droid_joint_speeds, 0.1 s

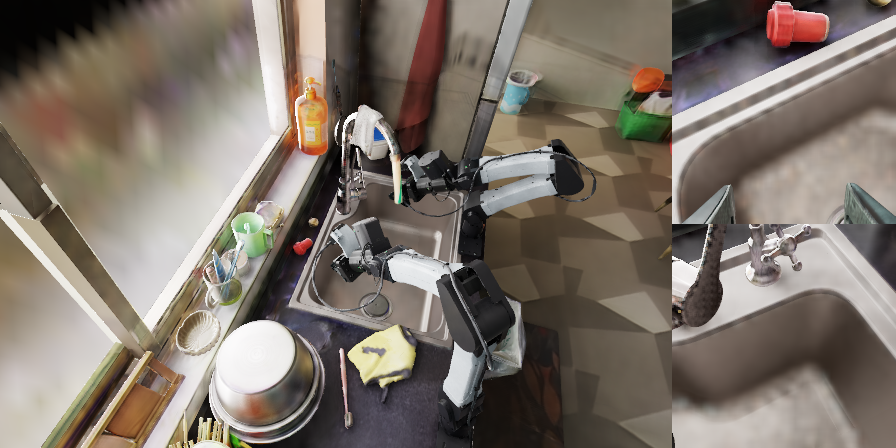R joints 3 40 17 -17 20 18, 248 -344 102, 74 -30 -60, -40 -92 -3, 98. L joints -43 98 62 -8 -10 -13, 355 6 113, 63 -34 -70, -46 -89 3, 48. Camera 184 642 982, 19 -65 -74, -96 -28 0

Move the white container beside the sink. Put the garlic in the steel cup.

[-0.28, 0.34, -0.04, 0.45, -0.06, -0.10, 0.00, -0.08, 0.27, 0.22, 0.09, -0.05, -0.02, 0.51]
